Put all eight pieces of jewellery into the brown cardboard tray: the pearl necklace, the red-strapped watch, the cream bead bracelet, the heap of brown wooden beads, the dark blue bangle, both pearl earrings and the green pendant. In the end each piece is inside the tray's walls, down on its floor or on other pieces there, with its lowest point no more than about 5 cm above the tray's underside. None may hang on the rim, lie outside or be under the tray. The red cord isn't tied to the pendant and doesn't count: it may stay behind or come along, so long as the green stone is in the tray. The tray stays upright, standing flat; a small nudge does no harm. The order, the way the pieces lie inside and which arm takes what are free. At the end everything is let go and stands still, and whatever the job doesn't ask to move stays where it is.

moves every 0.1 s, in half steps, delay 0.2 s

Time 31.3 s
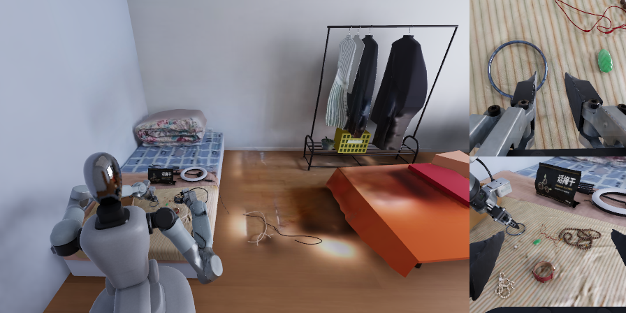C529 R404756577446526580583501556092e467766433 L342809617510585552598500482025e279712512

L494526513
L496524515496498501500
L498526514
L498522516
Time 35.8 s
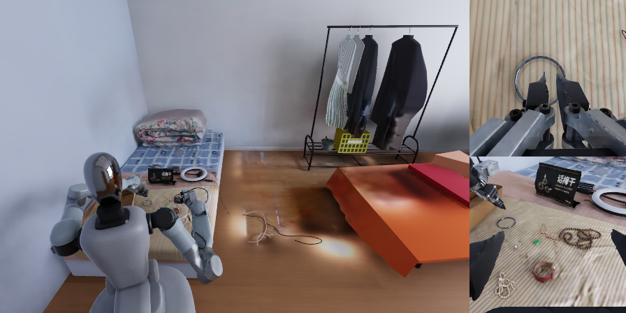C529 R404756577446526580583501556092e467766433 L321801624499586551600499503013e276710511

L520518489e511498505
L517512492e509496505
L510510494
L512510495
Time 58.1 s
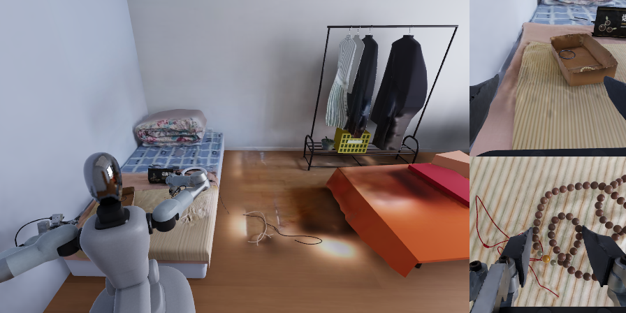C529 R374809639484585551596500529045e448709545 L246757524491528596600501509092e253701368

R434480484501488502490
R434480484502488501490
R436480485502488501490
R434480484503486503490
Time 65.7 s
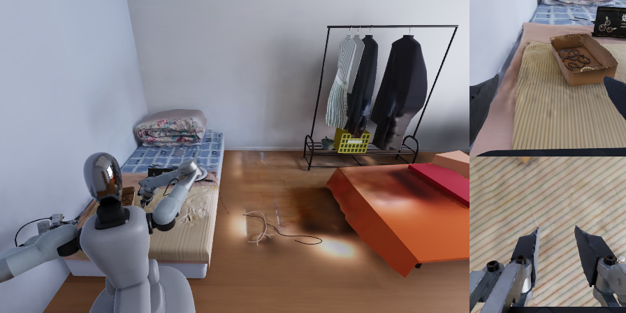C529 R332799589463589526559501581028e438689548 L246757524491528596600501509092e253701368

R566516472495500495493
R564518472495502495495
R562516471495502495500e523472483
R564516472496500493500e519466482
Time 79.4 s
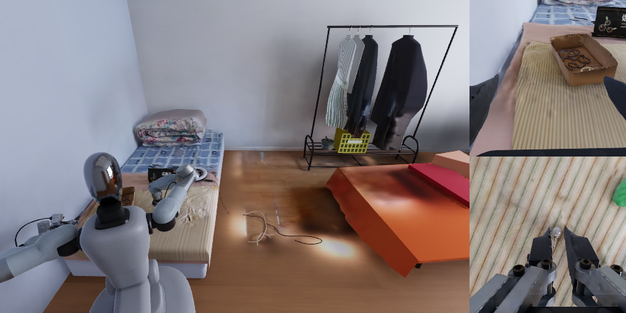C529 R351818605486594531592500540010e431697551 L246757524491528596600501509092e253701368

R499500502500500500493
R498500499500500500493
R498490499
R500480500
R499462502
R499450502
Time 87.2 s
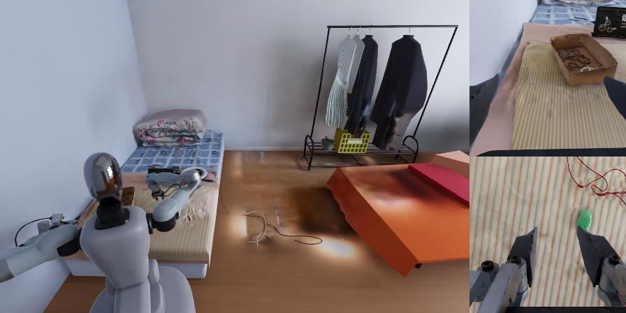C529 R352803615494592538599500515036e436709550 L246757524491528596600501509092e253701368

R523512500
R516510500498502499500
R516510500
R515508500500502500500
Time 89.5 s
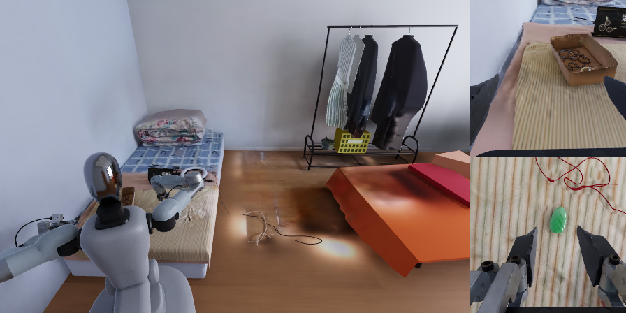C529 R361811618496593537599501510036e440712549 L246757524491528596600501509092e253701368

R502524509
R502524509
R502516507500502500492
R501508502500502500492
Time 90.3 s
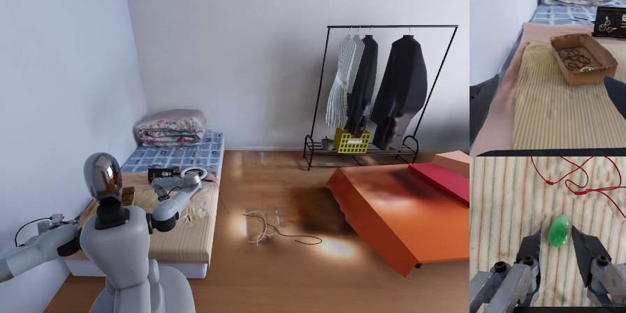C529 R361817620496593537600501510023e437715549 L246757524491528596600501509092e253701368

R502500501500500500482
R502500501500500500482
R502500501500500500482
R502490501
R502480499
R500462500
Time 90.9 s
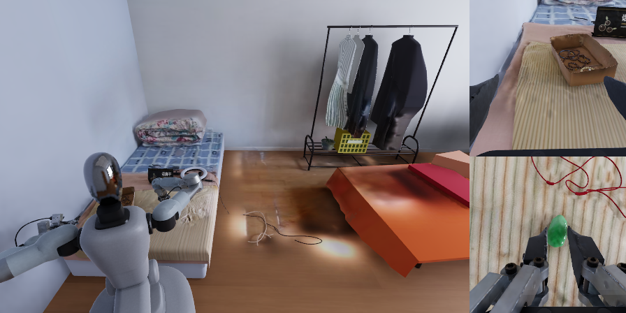C529 R361817620496593537600501510018e438715549 L246757524491528596600501509092e253701368

R496450501
R495464503
R495484503
hold
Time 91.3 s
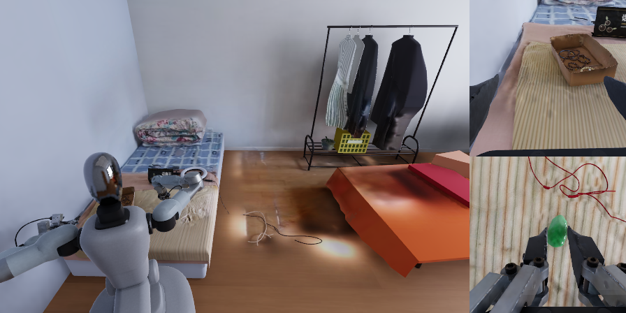C529 R362811620496593537600500509018e439713549 L246757524491528596600501509092e253701368

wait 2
R470488496500492500490
R441476494502484501490
R429470495504482501490
R433470496503482503490
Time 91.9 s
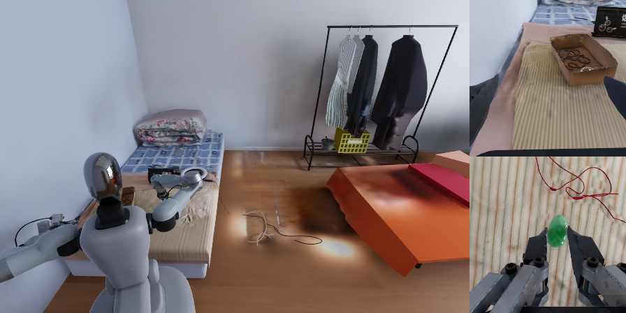C529 R358809619495593537599500513018e438712549 L246757524491528596600501509092e253701368

R431472496503480503490
R433470496504482501490
R431470496504482501490
R430470498503482503490
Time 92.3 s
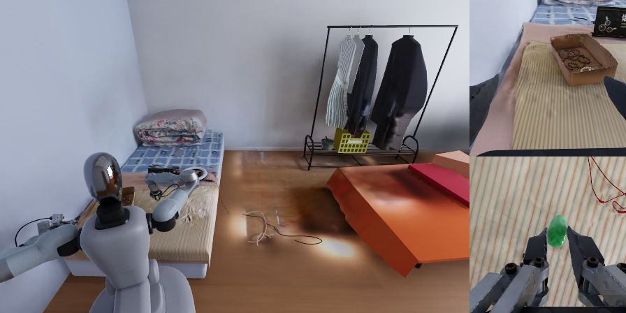C529 R343804618488592538596501528018e431710551 L246757524491528596600501509092e253701368

R435472497503482503490
R435472497503482503490
R431470496503482503490e457472505
R433470496504482501490e453466504
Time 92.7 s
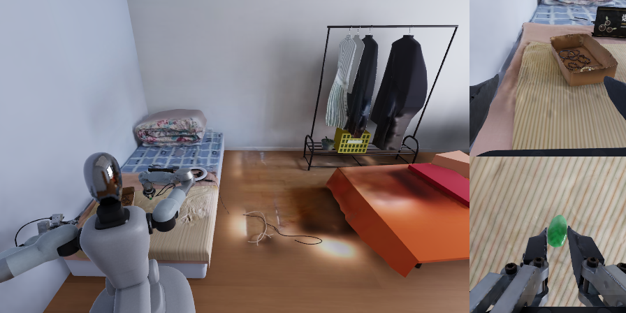C529 R331799617483591537592501540018e424708552 L246757524491528596600501509092e253701368

R434474499504482499490
R432480498504482501490
R435482497503482503490
R433484496504482501490e449474498
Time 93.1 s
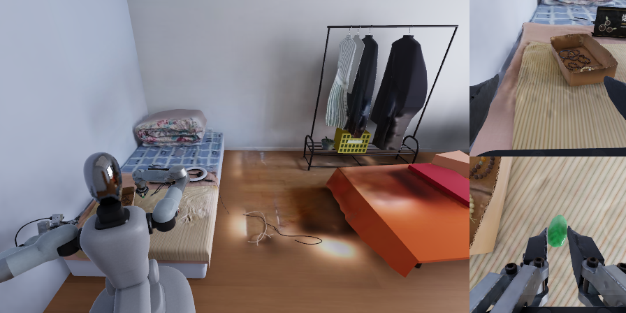C529 R315794615476590536585501553018e414703553 L246757524491528596600501509092e253701368

R429488495504482501490e441472496
R432490498504482501490
R438502500504484501490
R434510499504484501490
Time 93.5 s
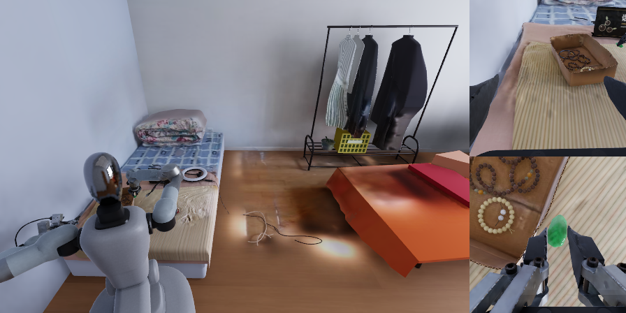C529 R300791613469589534576501565018e404700553 L246757524491528596600501509092e253701368

R434516492502482501490e437496489
R445532496502486501490e439502488
R457542507504490499490
R464550503502490501490
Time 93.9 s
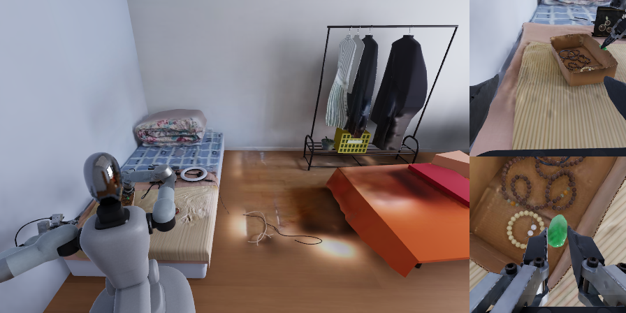C529 R287794612464588532568501573018e393702551 L246757524491528596600501509092e253701368

R477534500
R489528503
R489528503
R490534497e475512491
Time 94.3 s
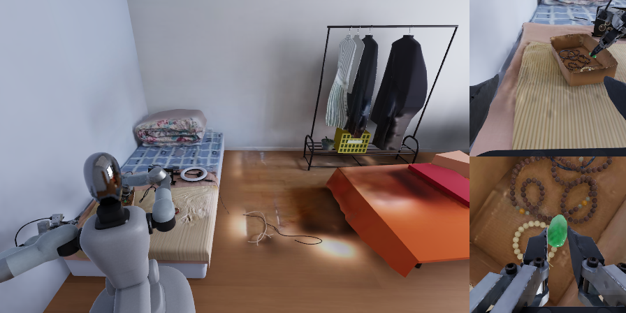C529 R282802612463587531565500576018e386705549 L246757524491528596600501509092e253701368

R492528500e477508492
R495520503
R494516500
R494516500
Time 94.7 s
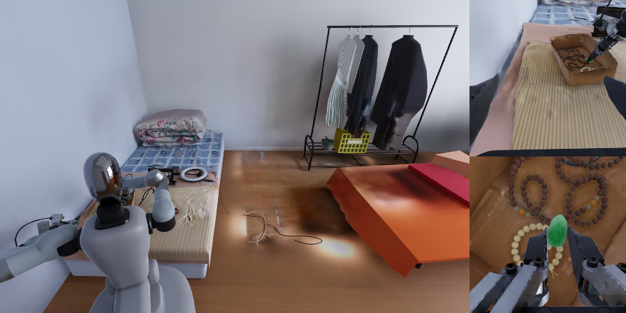C529 R280807612463588531565501576018e383707548 L246757524491528596600501509092e253701368

R494514500
R494514498
R495510496
R497504497500500500514
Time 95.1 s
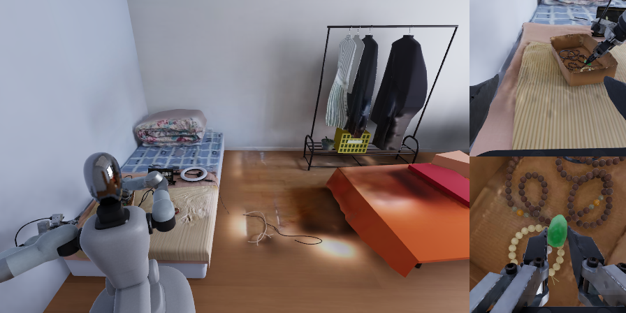C529 R280810612463587531564500576018e382710548 L246757524491528596600501509092e253701368

R496498501500500500513
R496498499500500500511
hold
hold
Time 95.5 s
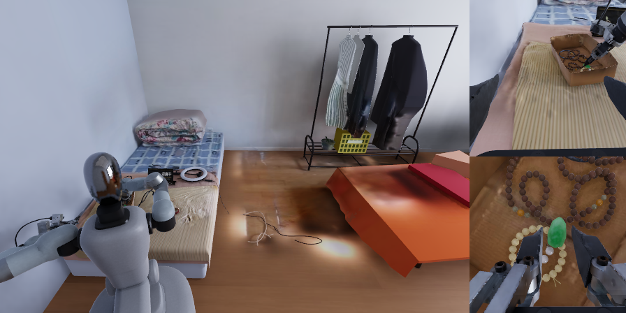C529 R279811612463588531565500576028e382712548 L246757524491528596600501509092e253701368

hold
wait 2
R517464492
R536428483
R549408480500502500500
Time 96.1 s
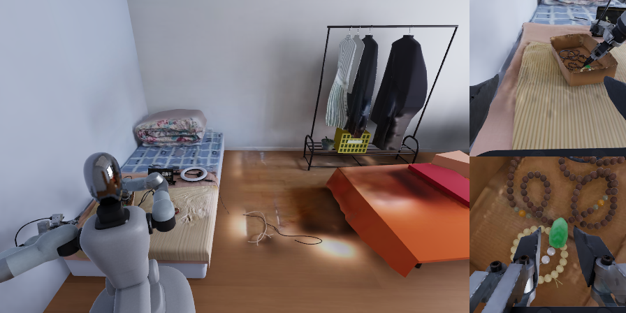C529 R280810611463588531565500576030e383711548 L246757524491528596600501509092e253701368

R552416470498506499500
R554446463496506499500
R557466464498504499500e559448504
R554478469499504498500e548450500
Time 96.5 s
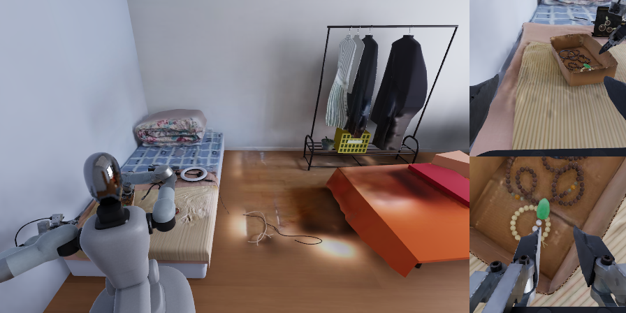C529 R290795608465588532568500573030e397701552 L246757524491528596600501509092e253701368

R559490473499504496500
R562500469499506498500
R562506469497506497500
R559506466496506499505e543470495
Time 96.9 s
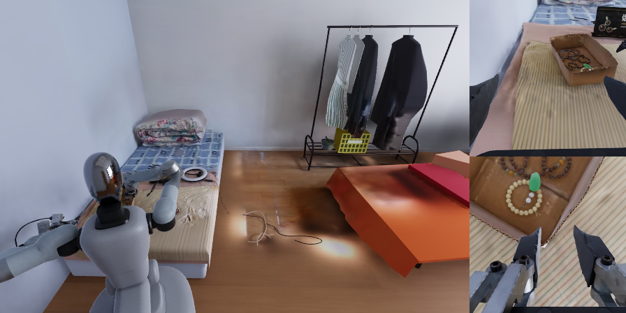C529 R302791602467589533571500570030e408693552 L246757524491528596600501509092e253701368

R562508469498508499505e543468493
R563510474499506498500
R560516469499506498506
R562516469499506498505
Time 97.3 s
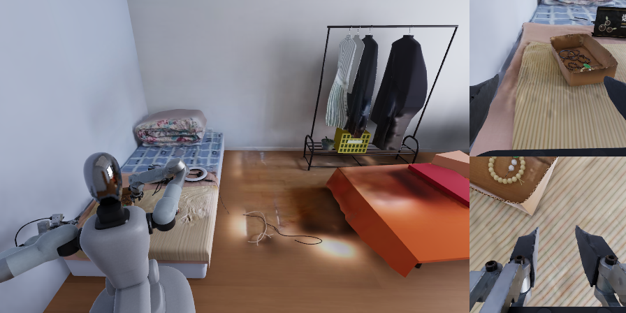C529 R316793595470590533575501566034e419689551 L246757524491528596600501509092e253701368

R558516468497506497500
R560514471498506499505
R562514469498506499500
R560518471497508497500e541492488
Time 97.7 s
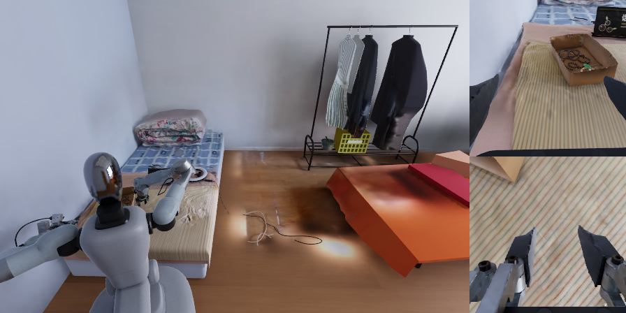C529 R326796591473590533578501562039e427688550 L246757524491528596600501509092e253701368

R558516470497508497505e539492488
R562514469499506498505
R560516471498506499500
R558516470498506499505
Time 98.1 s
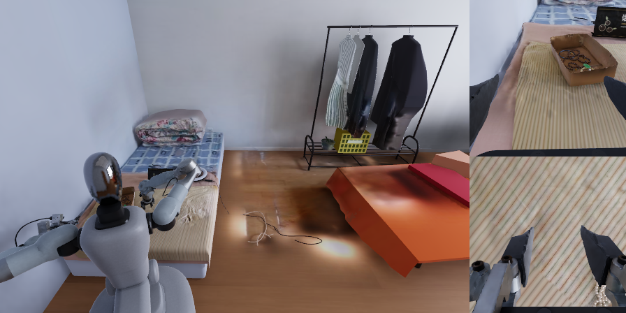C529 R340799584476591533582501557045e438688547 L246757524491528596600501509092e253701368

R564516470499508498500
R560514471499508498500
R558514470496506499500
R559514473496506499500e556520476
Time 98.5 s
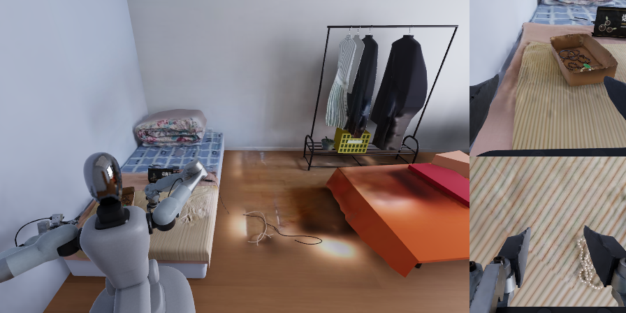C529 R353802579479592534585500553049e448689544 L246757524491528596600501509092e253701368

R557514474499506498500e552524477
R532510480
R523508483498502501500
R528508487500504500500
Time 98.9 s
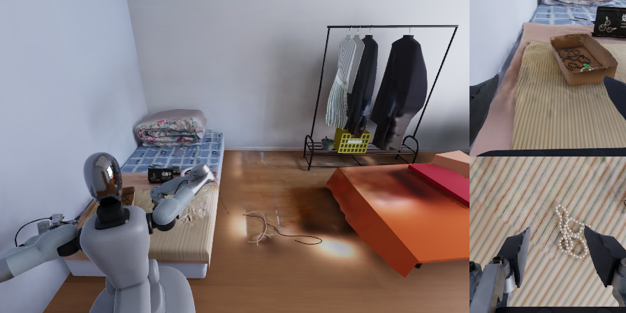C529 R362805575481592533587500550049e456691540 L246757524491528596600501509092e253701368

R529508485
R523506485
R519506491498502499500
R514504493
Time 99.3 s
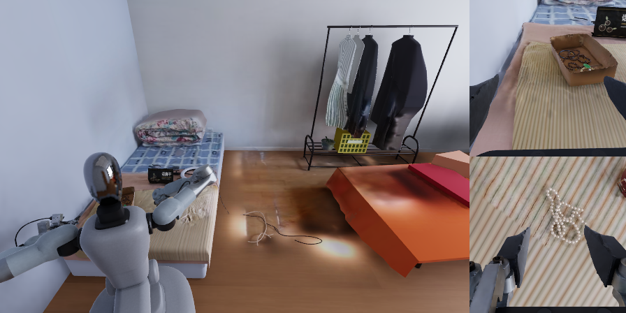C529 R367806572482592534588500548049e460693538 L246757524491528596600501509092e253701368

R514502493
R514504493
R514504493500502500500
R512502495
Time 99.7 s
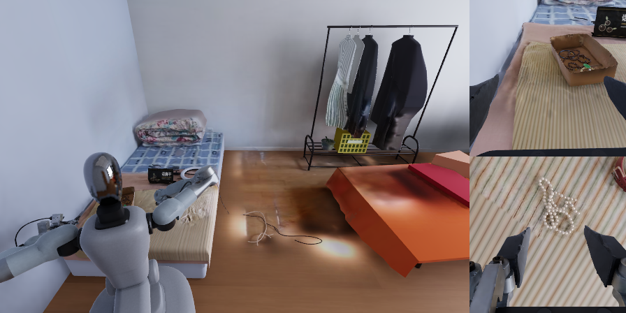C529 R370807571482593533588500547049e463693536 L246757524491528596600501509092e253701368

R507502496
hold
hold
hold
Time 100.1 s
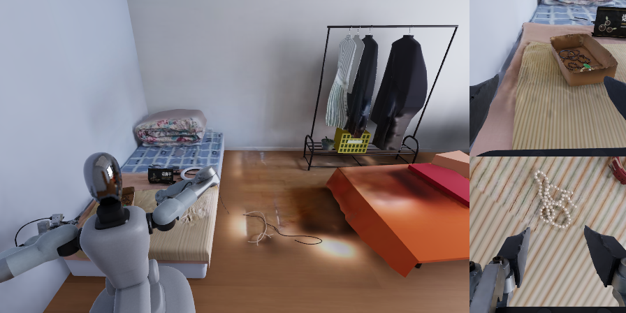C529 R372807570482593533588500547049e464693535 L246757524491528596600501509092e253701368

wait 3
R499510504
R496520507498502499500
R494528509
R493526511
R495526509500502500500
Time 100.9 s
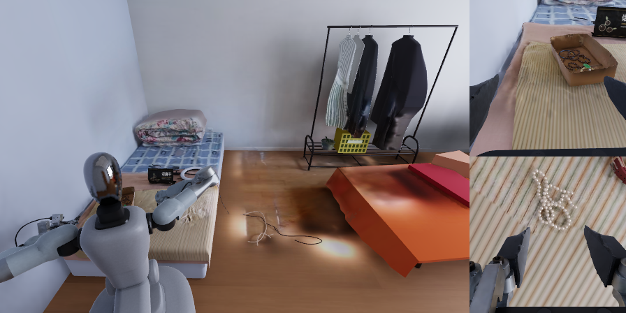C529 R372810571483593533589500546049e463694536 L246757524491528596600501509092e253701368

R495526509
R495528509
R495526509
R498516506500502500487e497516503
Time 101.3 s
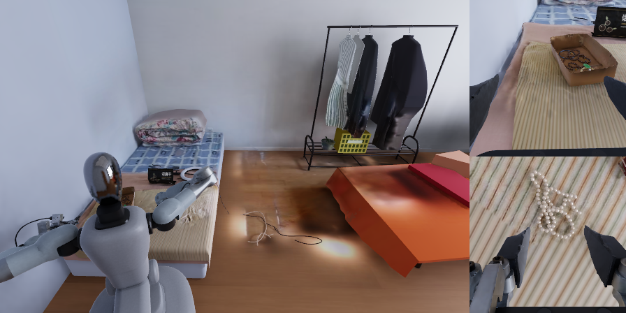C529 R370815572483593533589500545049e460696538 L246757524491528596600501509092e253701368

R499506502500502500487e502512501
R498500501500500500460
R499500502500500500460
R499500502500500500463
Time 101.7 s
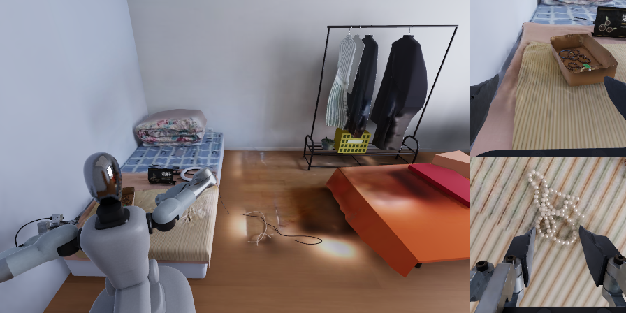C529 R370817573483593533590500544039e459698539 L246757524491528596600501509092e253701368

R499500502500500500463
R500500500500500500463
R498490499
R498480499
R498462499
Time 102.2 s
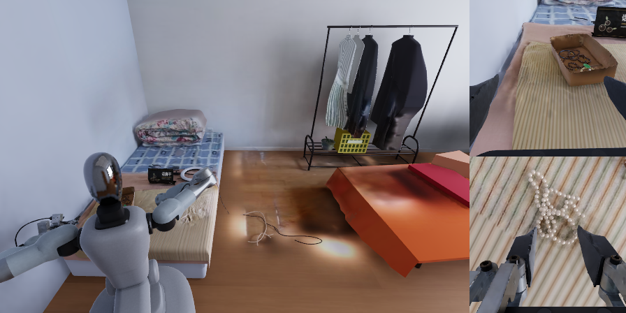C529 R370817573484593533590500544037e459698539 L246757524491528596600501509092e253701368

R500452500
R498468501
R496488501
hold
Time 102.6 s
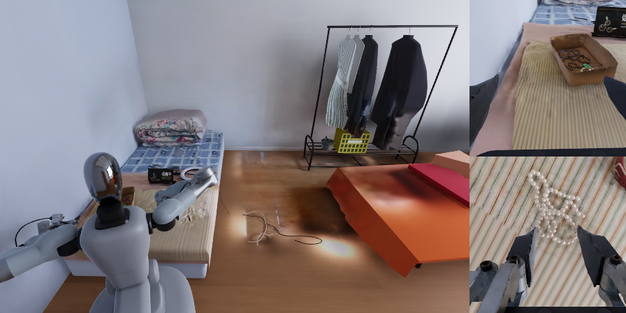C529 R370811574484593533590500544037e461696538 L246757524491528596600501509092e253701368

hold
R473490507500496500490
R446482516502494501490
R435476526503494503490
R437476526501494502490
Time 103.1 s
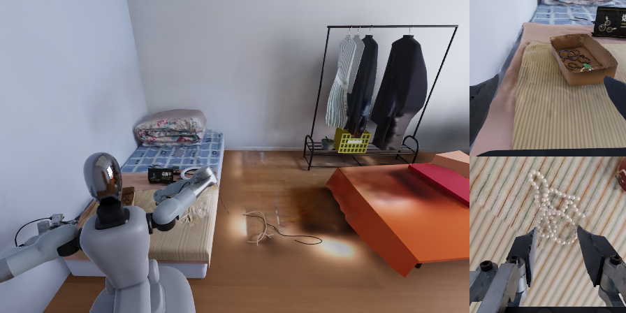C529 R365809574483593533589500546037e457695540 L246757524491528596600501509092e253701368

R435476526
R435476526504496501490e457506521
R437476526504494501490e459510520
R435480524502494501490
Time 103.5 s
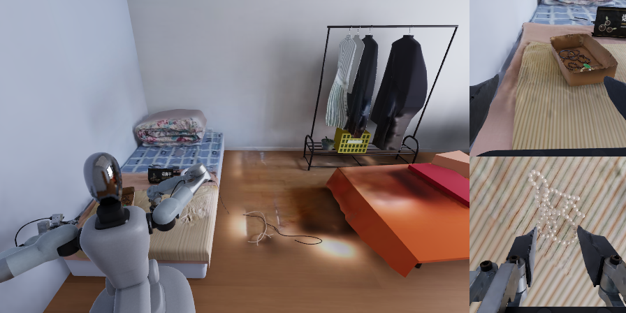C529 R354805578481592533587501549037e449693544 L246757524491528596600501509092e253701368

R437478524502494501490
R437478524501494502490
R435478526501494502490
R437478526
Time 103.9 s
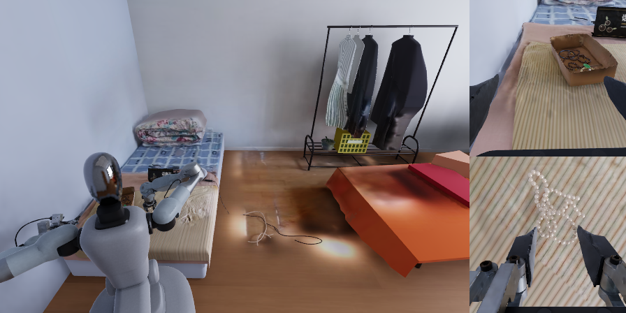C529 R341801583479592533585500553037e439694548 L246757524491528596600501509092e253701368

R435476526502496501490
R434476528502494501490
R437476526501494502490
R437478526503496503490
